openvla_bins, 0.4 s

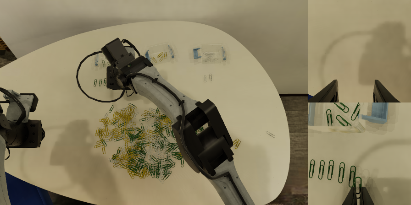R -113 -72 951, -29 1 96, 96 1 29, 7. L -319 84 780, 5 12 99, 100 0 -5, 40. Camera 853, -4 -44 -90

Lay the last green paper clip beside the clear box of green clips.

128 128 128 128 128 128 15 128 128 128 128 128 128 104
